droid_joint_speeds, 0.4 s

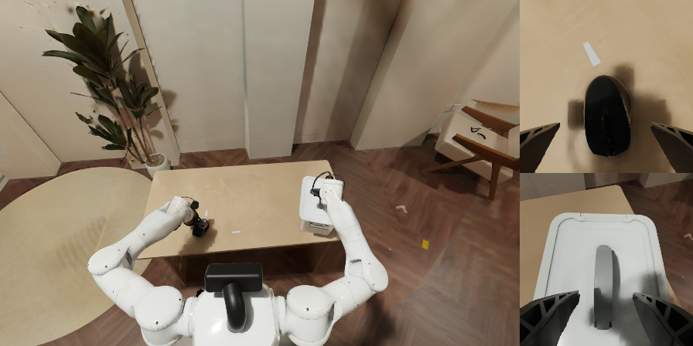R joints -41 -32 58 -91 121 59 -71, 554 -395 253, 55 -17 -82, -23 -97 5, 58. L joints 22 -33 -7 -90 -94 59 16, 491 253 87, 27 -12 -95, -41 -91 0, 85. Camera -129 -52 1206, 65 -2 -76, -1 -100 2

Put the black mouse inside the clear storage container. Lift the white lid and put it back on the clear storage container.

[0.38, -0.05, -0.50, 0.40, -0.06, 0.01, 0.28, 0.41, -0.09, -0.19, 0.22, 0.27, 0.29, -0.01, -0.37, 0.01]
